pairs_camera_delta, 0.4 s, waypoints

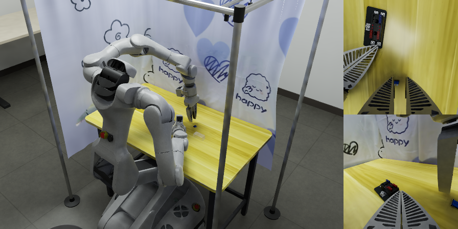R 24 52 2084, -7 -25 97, 99 6 8, 0. L 129 24 2075, 11 82 57, 59 -51 62, 30. Camera 1239, 0 -83 -56

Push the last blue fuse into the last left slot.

R: position x=+0 y=+0 z=+0 | L: position x=+10 y=+17 z=-5 rotation rx=-0.4 ry=+0.9 rz=+8.7 grip=+2
